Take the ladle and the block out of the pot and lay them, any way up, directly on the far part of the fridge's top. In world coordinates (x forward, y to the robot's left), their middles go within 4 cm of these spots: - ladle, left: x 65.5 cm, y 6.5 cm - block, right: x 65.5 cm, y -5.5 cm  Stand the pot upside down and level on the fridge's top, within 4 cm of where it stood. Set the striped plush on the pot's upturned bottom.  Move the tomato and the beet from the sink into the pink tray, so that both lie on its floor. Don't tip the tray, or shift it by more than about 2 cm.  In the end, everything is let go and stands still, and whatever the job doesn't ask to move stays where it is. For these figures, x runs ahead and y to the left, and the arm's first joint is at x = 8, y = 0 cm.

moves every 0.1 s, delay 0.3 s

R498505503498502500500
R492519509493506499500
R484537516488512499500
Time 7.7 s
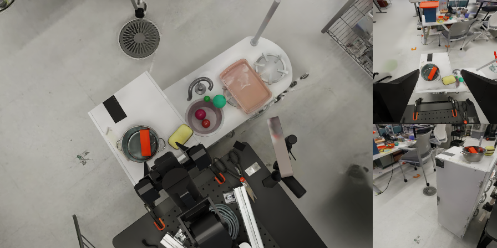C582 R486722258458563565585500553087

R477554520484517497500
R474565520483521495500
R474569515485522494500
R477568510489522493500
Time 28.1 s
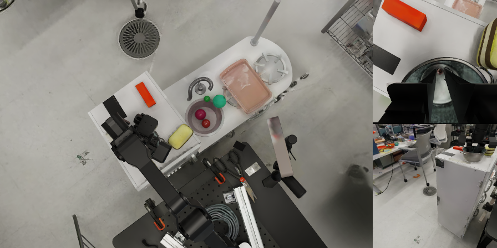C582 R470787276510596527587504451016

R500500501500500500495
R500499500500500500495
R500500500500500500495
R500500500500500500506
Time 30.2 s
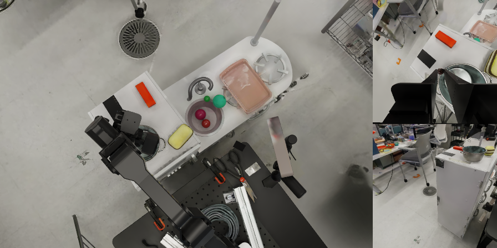C582 R457763283491585552593525475012

hold
hold
hold
R499501500500499500500
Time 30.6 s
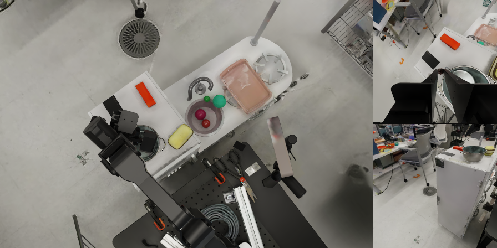C582 R456762283489584553594527477012

R498504502500496498500
R493508503500490497500
R490511505500486495500
R488514506501482494500
R487516508501479493500
R484518508502476493500
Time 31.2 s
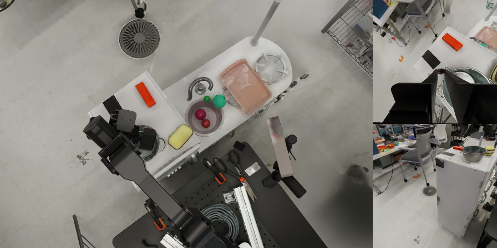C582 R454764284486585551596523488012

R484520508502475492500
R484519508503475492500
R484519508504475493500
R485518507504475494500
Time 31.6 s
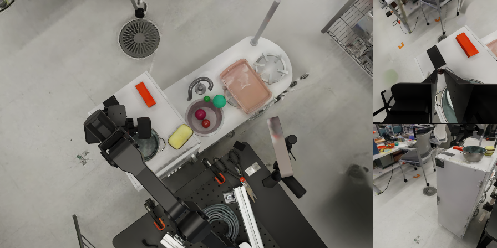C582 R449770287480586547598515515012

R487517506504477495500
R488515505504480495500
R490512504504484496500
R493509503503487497500
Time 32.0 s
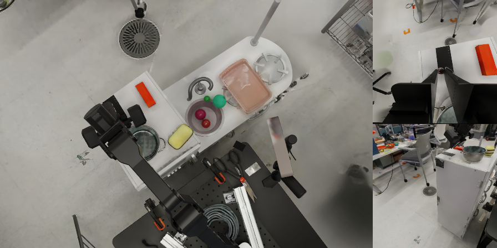C582 R442779290471586542586504551012

R497506502502492499500
R498503501501497500500
hold
hold
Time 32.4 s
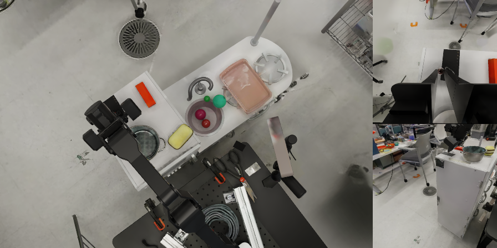C582 R440783291467586539576499565012

hold
hold
R500503500
R501507501
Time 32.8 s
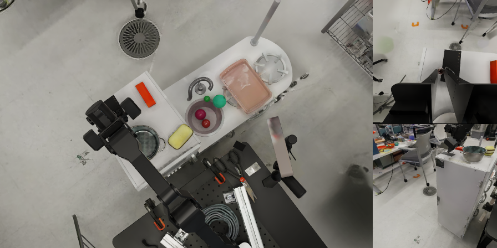C582 R439783291466586539575499566012

R502509500500500500514
R500507500500499500510
R500504500500500500505
R500500500500500500495
R501500500
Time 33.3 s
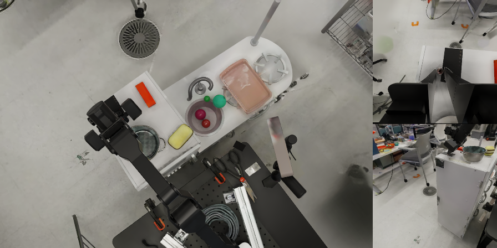C582 R440786291466586539575499566026

hold
R501496500
R500490500
R506481497498502501500
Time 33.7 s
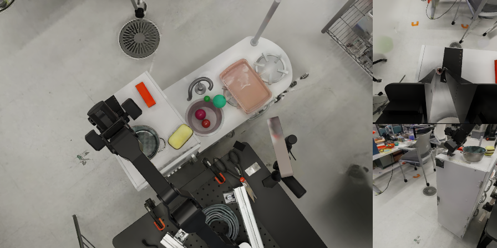C582 R440786291466586539575499566021

R512477494497504502500
R520476489494507503500
R524475487493509504500
R519482490494507503500
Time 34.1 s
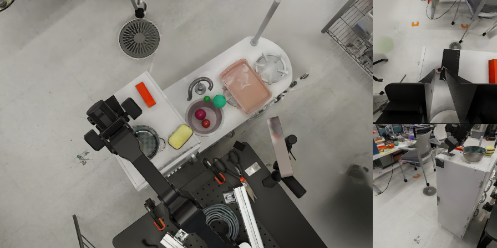C582 R442780290466586538576501565021

R513489493496505502500
R505495497
R502499499
hold
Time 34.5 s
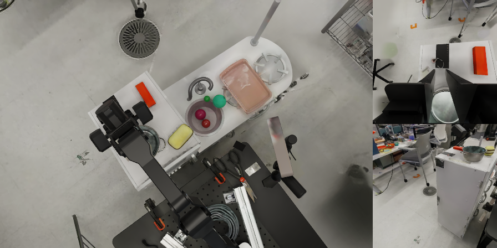C582 R449773287466587536582509557021

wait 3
R505500498498501500500
R518498495495505502500
R536498491490512505500
R550498485486517507500
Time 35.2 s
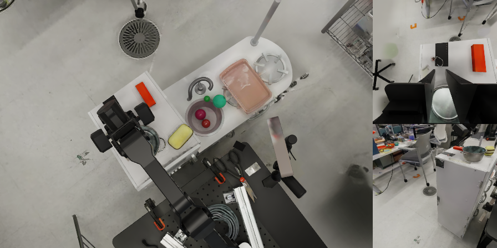C582 R450772286466588535583510555021

R558499478483521508500
R559501471482522509500
R554504468483522510500
R545505468485520509500
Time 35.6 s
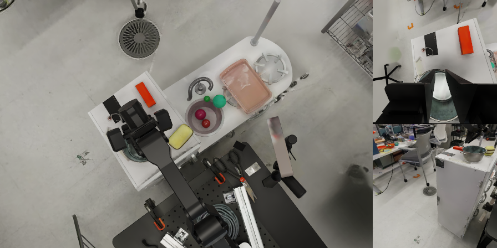C582 R468771280466590527591525533021

R534504472488516507500
R520502481492510504500
R508501492497504502500
R501500498
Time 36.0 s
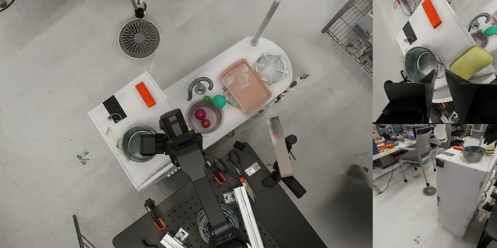C582 R487772268461590518592539499021

hold
hold
hold
R496501503500501500495
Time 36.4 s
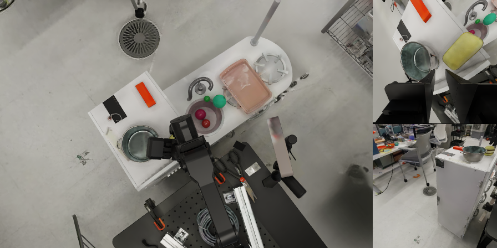C582 R489772266461590517591541495021

R492501505500501500495
R489505506500501501492
R490509505500502501495
R492509504500502500494
R493507503
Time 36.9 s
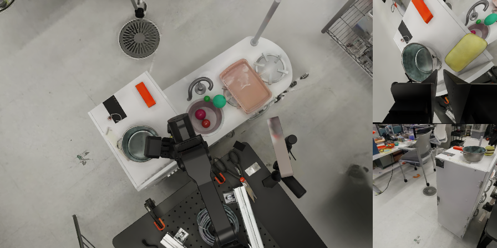C582 R486773267460590518591541495014

R493507502
R490504501
R489502501
R493501500
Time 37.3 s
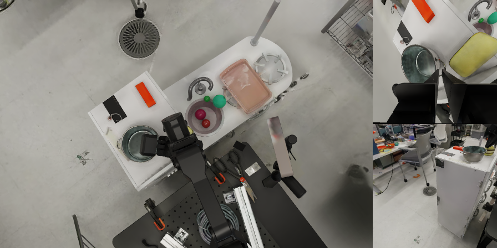C582 R483776268460590518591541493007

R496501500
R495500501
R499494500
R504490499
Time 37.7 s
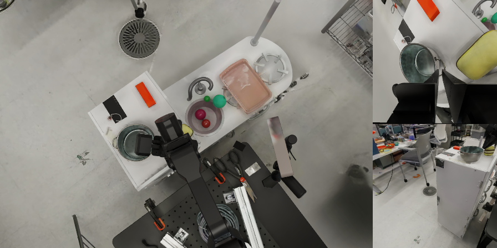C582 R480776268461590518591541493007

R506491499502501500510
R504496498503501500510
R504499498503501500505
R503499498
